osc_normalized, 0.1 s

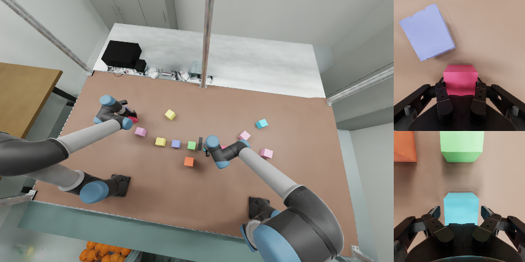R 380 -103 43, 0 0 -100, 100 2 0, 85. L 541 584 37, 0 0 -100, 42 -91 0, 50. Camera 250 -34 959, 27 4 -96, 15 -99 0

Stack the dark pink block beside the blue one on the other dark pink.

[0.000, 0.000, 0.022, 0.000, 0.000, 0.000, -1.00, 0.002, 0.000, 0.031, 0.000, 0.000, 0.000, 0.77]
